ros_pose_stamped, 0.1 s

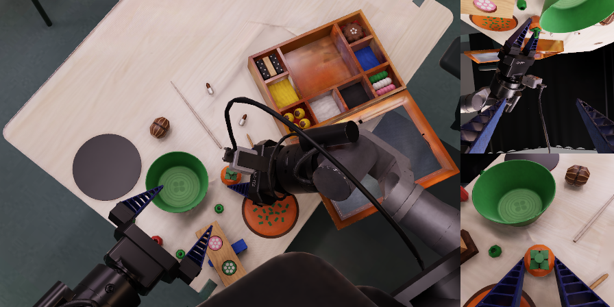R 350 -158 16, 46 55 -70, 77 -64 0, 41. L 312 -36 178, 33 -87 -37, 94 32 8, 103. Camera 136 -16 1105, 23 -14 -96, -54 -84 0
right_pose: {position: {x: 0.3500, y: -0.1582, z: 0.0161}, orientation: {x: -0.836, y: -0.390, z: -0.350, w: 0.164}}
right_gripper: {position: 0.0411}
left_pose: {position: {x: 0.3124, y: -0.0362, z: 0.1775}, orientation: {x: 0.500, y: 0.659, z: -0.299, w: 0.475}}
left_gripper: {position: 0.1034}

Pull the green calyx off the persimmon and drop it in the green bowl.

right_pose: {position: {x: 0.3490, y: -0.1601, z: 0.0273}, orientation: {x: -0.837, y: -0.390, z: -0.349, w: 0.163}}
right_gripper: {position: 0.0000}
left_pose: {position: {x: 0.3117, y: -0.0342, z: 0.1667}, orientation: {x: 0.501, y: 0.658, z: -0.298, w: 0.476}}
left_gripper: {position: 0.0633}
